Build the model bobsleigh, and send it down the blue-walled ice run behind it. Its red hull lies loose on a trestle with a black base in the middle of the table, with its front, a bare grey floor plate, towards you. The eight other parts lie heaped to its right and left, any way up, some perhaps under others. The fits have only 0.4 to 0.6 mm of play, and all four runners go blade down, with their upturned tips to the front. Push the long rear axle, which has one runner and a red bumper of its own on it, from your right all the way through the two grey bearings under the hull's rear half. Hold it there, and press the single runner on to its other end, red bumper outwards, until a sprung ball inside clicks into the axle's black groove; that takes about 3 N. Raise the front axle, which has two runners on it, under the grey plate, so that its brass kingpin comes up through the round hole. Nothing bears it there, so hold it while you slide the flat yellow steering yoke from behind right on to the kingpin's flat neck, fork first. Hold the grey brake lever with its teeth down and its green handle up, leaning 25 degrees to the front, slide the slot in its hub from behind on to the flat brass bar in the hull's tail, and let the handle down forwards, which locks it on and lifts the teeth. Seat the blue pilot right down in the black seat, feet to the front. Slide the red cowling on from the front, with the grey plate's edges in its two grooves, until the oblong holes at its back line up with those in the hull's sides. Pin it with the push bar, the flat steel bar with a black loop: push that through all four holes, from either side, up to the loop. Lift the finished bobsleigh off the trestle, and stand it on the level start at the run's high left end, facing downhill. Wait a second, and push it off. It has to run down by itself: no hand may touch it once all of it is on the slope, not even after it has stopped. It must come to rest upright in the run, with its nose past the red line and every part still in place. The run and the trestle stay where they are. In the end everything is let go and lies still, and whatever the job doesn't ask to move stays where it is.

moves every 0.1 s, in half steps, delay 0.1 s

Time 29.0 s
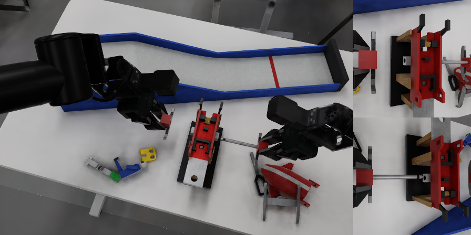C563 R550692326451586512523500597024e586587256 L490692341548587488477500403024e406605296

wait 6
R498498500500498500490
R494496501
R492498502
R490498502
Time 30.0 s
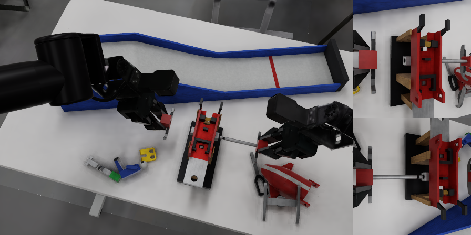C563 R549692326451586512523500597024e586587256 L490692341548587488477500403024e406605296

R490498502
R490498502
R494498501
hold
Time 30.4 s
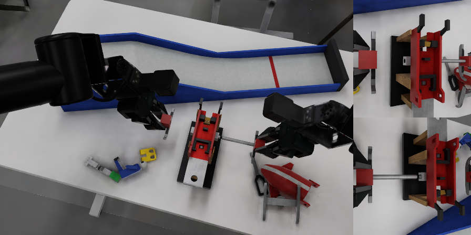C563 R548692327451586512523500597024e585587257 L490692341548587488477500403024e406605296

hold
hold
R490500502
R481500505
R471500507
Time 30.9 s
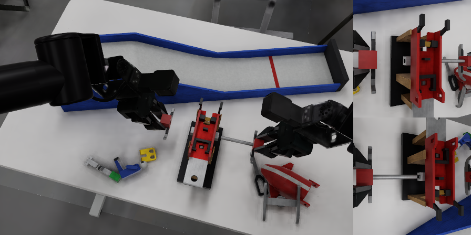C563 R547692327451586512523500597024e585587257 L490692341548587488477500403024e406605296

R471500507
R470500505
R472500505
R478500503
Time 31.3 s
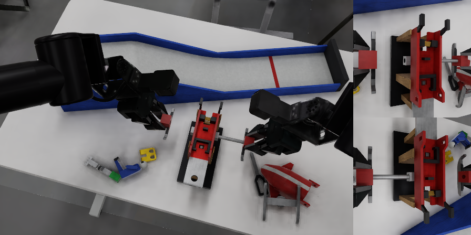C563 R540692329451586512523500597024e582587259 L490692341548587488477500403024e406605296

R484500504
R484500504e501512498
R484502504e501514498
R486500501
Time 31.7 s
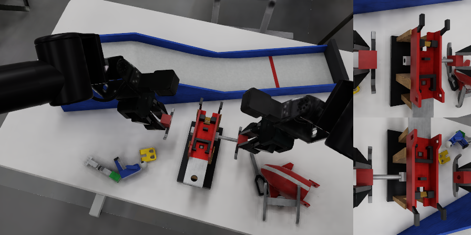C563 R538692329451587512522499597024e581587259 L490692341548587488477500403024e406605296

R488500501
R488500503
R492500502
hold
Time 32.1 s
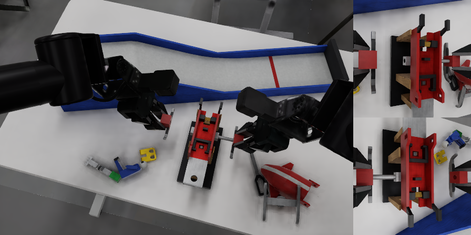C563 R535692330451586512523500597024e580588260 L490692341548587488477500403024e406605296

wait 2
R490500502
R482500502
R476500504
R476500504
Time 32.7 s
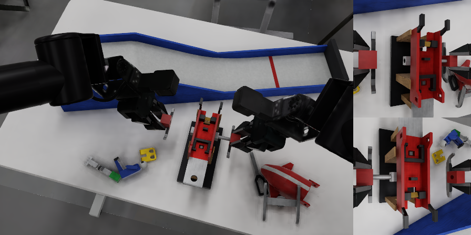C563 R533692330451586512523500597024e580588260 L490692341548587488477500403024e406605296

R480500503
R484500504
R486500503e501514498
R484500504e501514498
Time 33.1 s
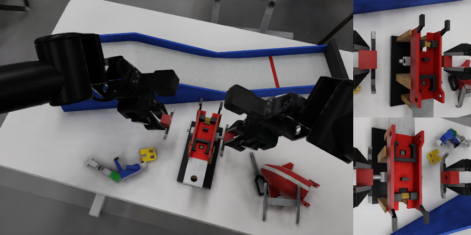C563 R530692331451586512523500597024e578589261 L490692341548587488477500403024e406605296

R486500501
R490500500
R490500502
R492500502
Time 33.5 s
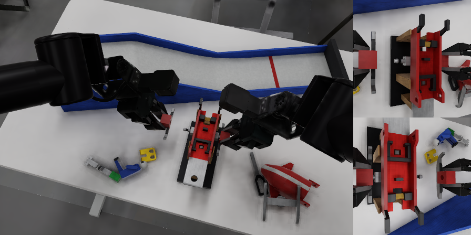C563 R527692331451586512523500597024e578590261 L490692341548587488477500403024e406605296

hold
hold
hold
L523520492
L546540485
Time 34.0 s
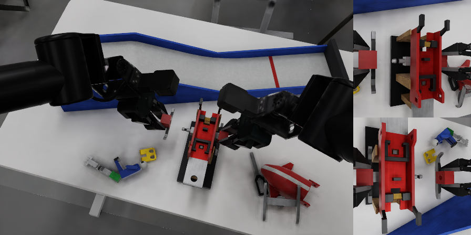C563 R527692332451586512523500597024e577590261 L491693341549587489477500403024e406605296

L534530486
L507512496
L495502505
L497502503
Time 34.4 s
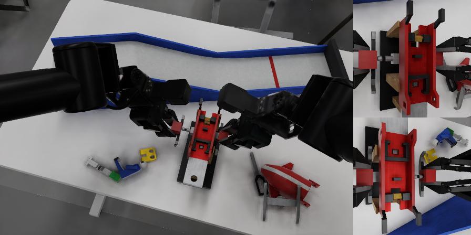C563 R527692332451586512523500597024e577590261 L496697339549587488477500403024e410608297

L497500503
L497500503
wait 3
L504500499
L508500498
L514500497
L516498496500502500490
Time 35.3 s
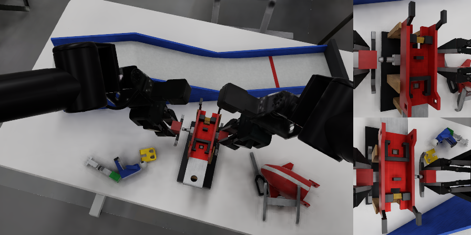C563 R527692332451586512523500597024e577590261 L496697339548587488478500403024e411608297

L510498498
L508498498
hold
hold
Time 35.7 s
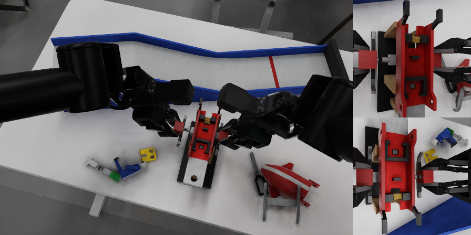C563 R527692332451586512523500597024e577590261 L498697339548587488477500403024e412608298

hold
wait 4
L506500499
L512500497
L516500496
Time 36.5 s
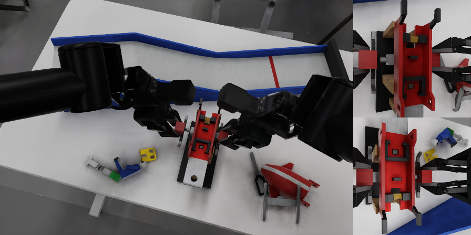C563 R527692332451586512523500597024e577590261 L499697338548587488477500403024e412608298

L514500497
L514500497
L514500497
L510500498
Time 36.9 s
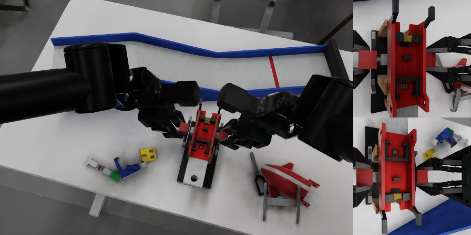C563 R527692332451586512523500597024e577590261 L501697338548587488477500403024e414609298

L504500499
hold
hold
L498500500500500500508
L494500501
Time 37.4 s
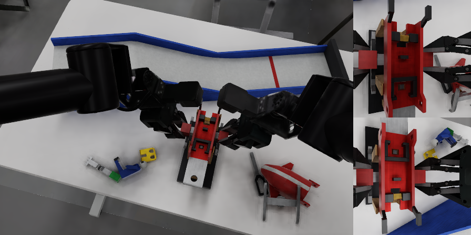C563 R527692332451586512523500597024e577590261 L502697338548587488477500403024e414609298

L494500501
L496500501
hold
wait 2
R500500500500500500518 L498500500500500500518
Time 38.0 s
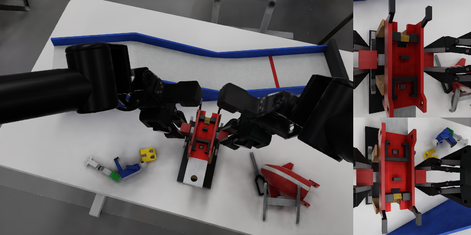C563 R527692332451586512523500597024e577590261 L502697338548587488477500403024e414609298

R500500500500500500518 L498500500500500500518
R500500500500500500516 L498500500500500500513
R503502497500502500505
hold
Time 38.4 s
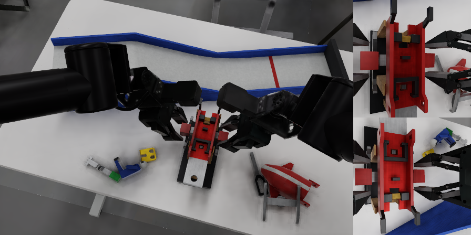C563 R526692332450586512523500597040e577590261 L501697338548587488477500403040e414609298

R504502499
hold
hold
hold
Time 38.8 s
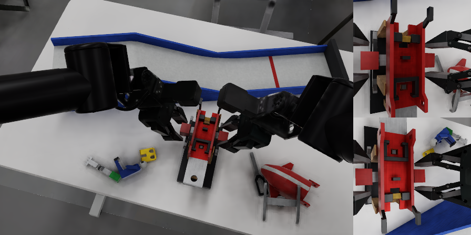C563 R527692332451586512523499597041e578590261 L501697338548587488477500403041e414608298

hold
R510484498 L492484502
R519468495 L482468504
R538446489 L464444504502494501500
R551436482 L453430501503490505500
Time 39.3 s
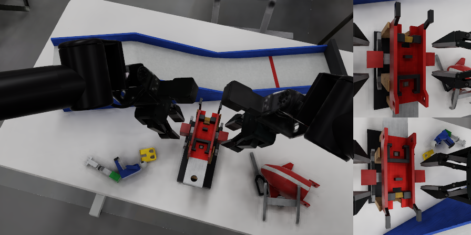C563 R529688331450586512523500597041e581587259 L498693338548587488477499403041e410606298

R576450457507500496506 L441446477506472517510
R593468433513500495506 L434468454510456526510
R603482416511502495511 L435494435510456526518
R601480416511502495508 L439508443510458524513
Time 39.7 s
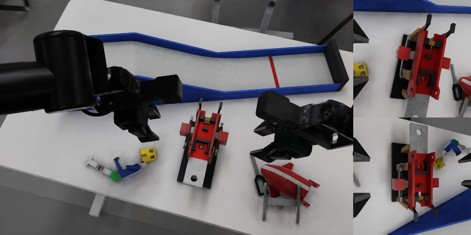C563 R545679321453586517524493597047e594577249 L485685333536593504502503400051e400601295

R584482431510500498509 L439530441506458525519
R570486442508500498505e551490422 L437538443508458525514e496560474
R550490459506502499505e537496440 L444550448506462523509e500562473
R536492469504502501500 L451558450503466520500
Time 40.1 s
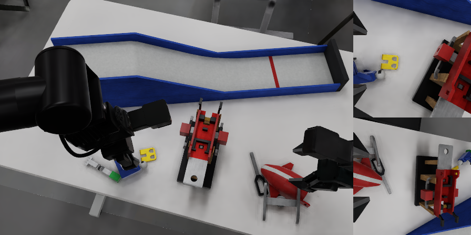C563 R563677307455586524524486596057e607572233 L470692321512597520534515407072e397608290

R515494486 L463550466501476514500
R505498495 L474538475502482510500
L489518488501490504500
L496508493
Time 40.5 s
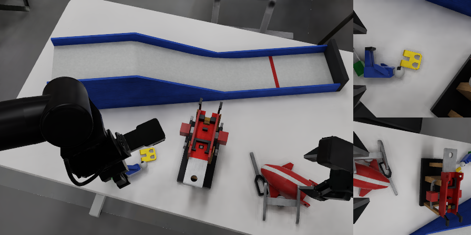C563 R565676305455586525524485596059e609572228 L464699316502597522545519413073e397614287

hold
hold
hold
L501518506
L502536508500502502500
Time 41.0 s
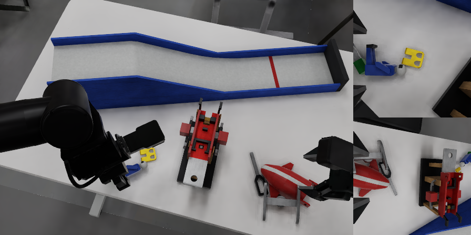C563 R565676305455586525524485596059e609572228 L464700317502597522545519413073e398615287

L501546504
L500546502
L499534502
L500524498
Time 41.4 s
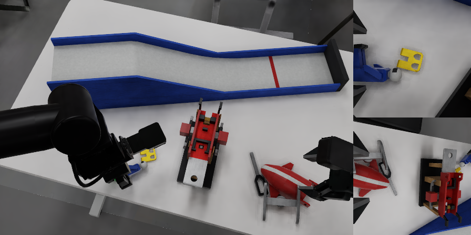C563 R565676305455586525524485596059e609572228 L464708319501597523544520413073e400617287

L500516498
L500512498
L501506498500500500460e503494505
L501504496500500500460e501492506
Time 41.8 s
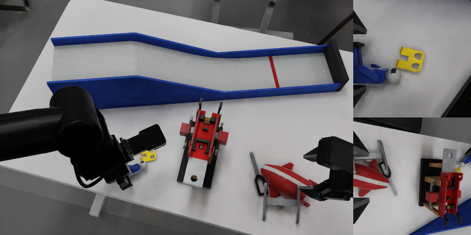C563 R565676305455586525524485596059e609572228 L464710319502598522545519413068e400618287

L498500500500500502460
L496500501500500502460
L498500500500500500460
L500500500500500500460
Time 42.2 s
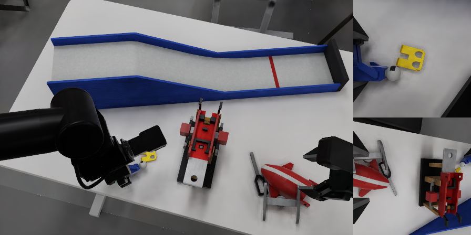C563 R565676305455586525524485596059e609572228 L464711319501598522545519413054e401617288

hold
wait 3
L500480500
L500460500
L484442510
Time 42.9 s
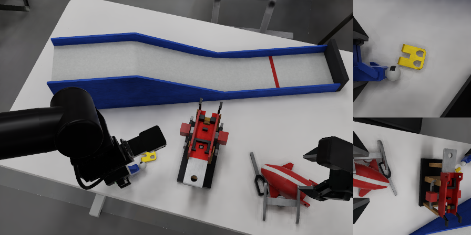C563 R565676305455586525524485596059e609572228 L464709318501598521545519412054e400616288

L465436517
L425460528
L397486535
L377500536
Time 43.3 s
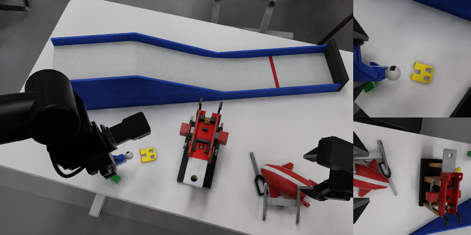C563 R565676305455586525524485596059e609572228 L454700322501598522544519412054e392609285

L380500531
L380500531502500501490
L380500531
L383506528
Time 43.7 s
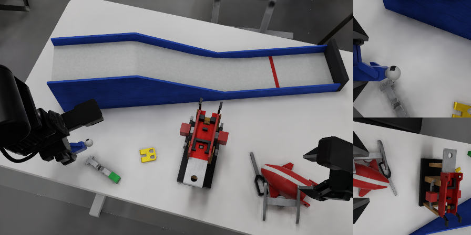C563 R565676305455586525524485596059e609572228 L429700329501597523544520413054e379600277

L386512529
L428526517
L469538501
L499534494
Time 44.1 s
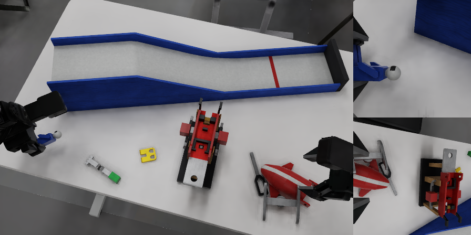C563 R565676305455586525524485596059e609572228 L412703334501597524545521413054e374596272

L497526497
L498514500
L500506498
hold
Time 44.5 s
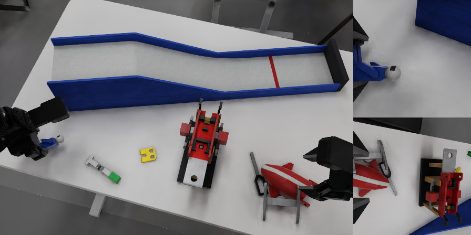C563 R565676305455586525524485596059e609572228 L412707334501597523545520413054e375598272

hold
L498506500
L498512500
L500512498
L500514498
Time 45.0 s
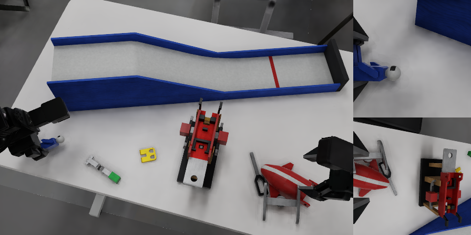C563 R565676305455586525524485596059e609572228 L412708334501597523545520413054e375598273

L500514500
L500512498
L500506498
hold
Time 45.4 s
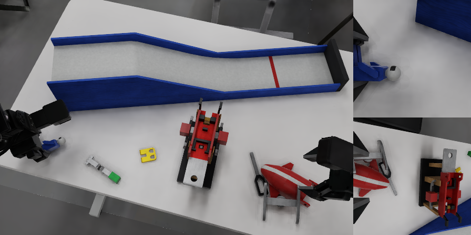C563 R565676305455586525524485596059e609572228 L412710334501597523545520413054e376599273

hold
hold
L500500500500500500518
L500500500500500500518
L500500500500500500516
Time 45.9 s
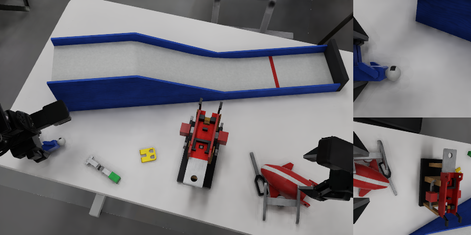C563 R565676305455586525524485596059e609572228 L412710334501597523545520413066e376599273

L500500500500500500505
hold
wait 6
L499482496
L500462492
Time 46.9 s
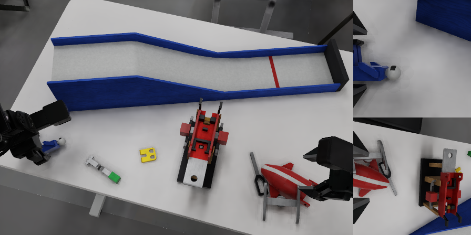C563 R565676305455586525524485596059e609572228 L412710333501597523544520413070e375599273

L505432488501500498500
L511412485502500493500
L535394481508500473487
L557384478512498456487
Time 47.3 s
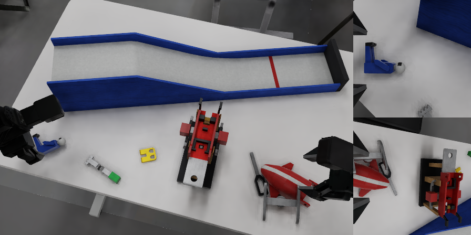C563 R565676305455586525524485596059e609572228 L415694329509597525546518413067e370590265

L570388473511494452491
L581398470510492455500
L596422471507488459495
L602442471501484463495
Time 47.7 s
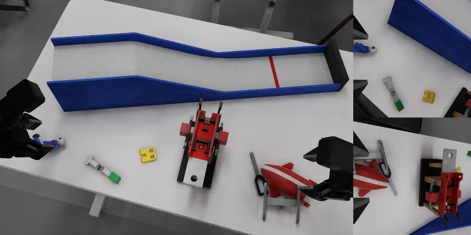C563 R565676305455586525524485596059e609572228 L429676325535588532555508417058e364581255

L608460470498482467484
L603470473498480474487
L616480468496480476491
L626486468494478477500
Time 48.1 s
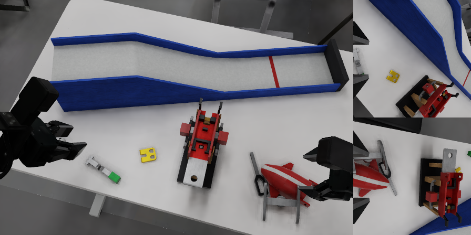C563 R565676305455586525524485596059e609572228 L450668320547579538568495427043e365582256

L633498464490476482495
L631508465487476489500
L633516462486478491485
L631518465484476492487
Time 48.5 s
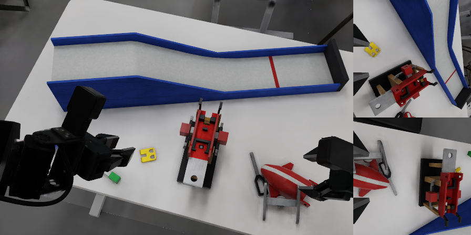C563 R565676305455586525524485596059e609572228 L475668315548577543580483442036e373594270

L630526467485476495491e597620563
L628530469485478497500e612628545
L628536469483478498500
L623540475484480502500
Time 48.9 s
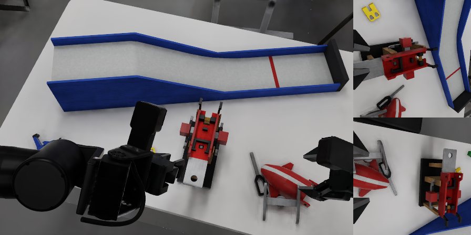C563 R565676305455586525524485596059e609572228 L504674308540581543589476461026e397618283

L624548477485482506500
L620554478486484510500
L618556476486484510500
L616556478486482510500
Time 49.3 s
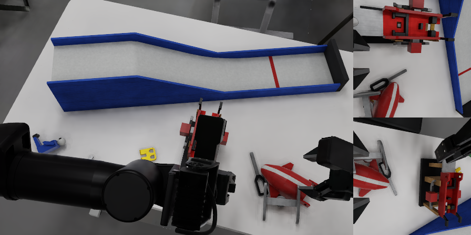C563 R565676305455586525524485596059e609572228 L526683305532586540594477474026e422631286

L600548480488484509500
L583540484490488509500
L557530490493492506500
L542520494495494505500
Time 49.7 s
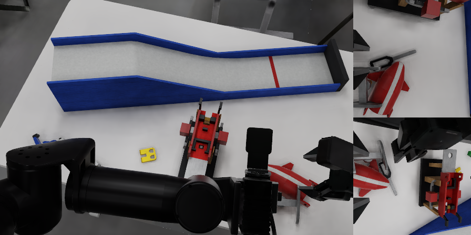C563 R565676305455586525524485596059e609572228 L545692301523591535597481485026e445636283

L518510500
L507502502
L499500504
hold
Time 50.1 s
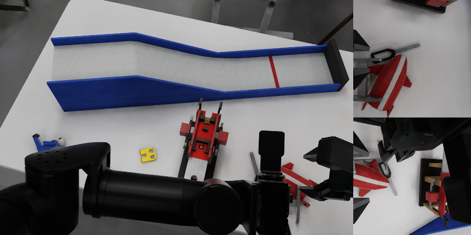C563 R565676305455586525524485596059e609572228 L549694300521592534598483487026e452636281

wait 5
L503516505
L507532513
L510542514
L509542512
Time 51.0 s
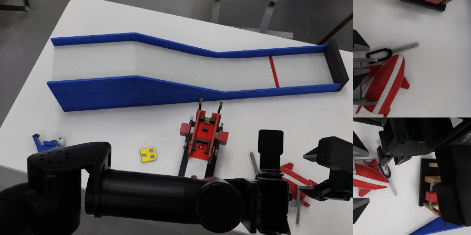C563 R565676305455586525524485596059e609572228 L549697302521592534598483487026e453636281

L506532509
L503524505
L503514503e506492507
L502510500e504490509
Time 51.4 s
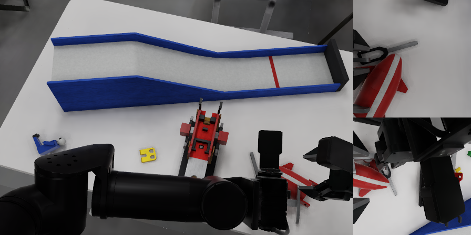C563 R565676305455586525524485596059e609572228 L551703304520592534598483488026e455636280

L503502503502500500474
L500500502502500500474
L502500500500500498485
L501500498500500500494
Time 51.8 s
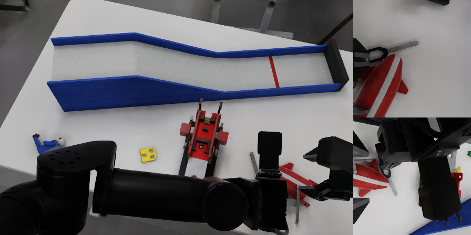C563 R565676305455586525524485596059e609572228 L551704304521592535598483487006e455635281

L501500498500500500494
L500500500500500500494
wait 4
R493478498499506506500 L500476500
R486454495499512513500 L500452500
R473414492498520527511 L489418505500502492494
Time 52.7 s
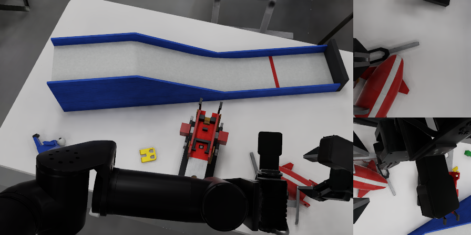C563 R564673304453584525527486595059e610571226 L550702304520592534598484488006e454635282

R461384491499524537511 L475398508502504483494
R456372490498528544508 L448388514502504473494
R452372489499530546500 L431384512502506465494
R449386485498534550509 L420384517501506461494
